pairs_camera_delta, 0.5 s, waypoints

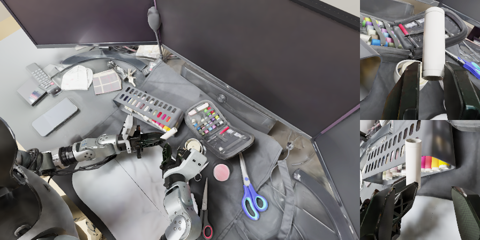R -20 86 659, -9 -60 79, 66 56 50, 41. L -56 57 715, 99 -13 4, 11 62 -78, 16. Camera 781, -1 -46 -89

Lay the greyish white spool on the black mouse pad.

R: position x=-2 y=-2 z=+0 rotation rx=+0.3 ry=-0.5 rz=-0.1 grip=+1 | L: position x=+1 y=+3 z=-1 rotation rx=-0.1 ry=+0.3 rz=+0.3 grip=-7
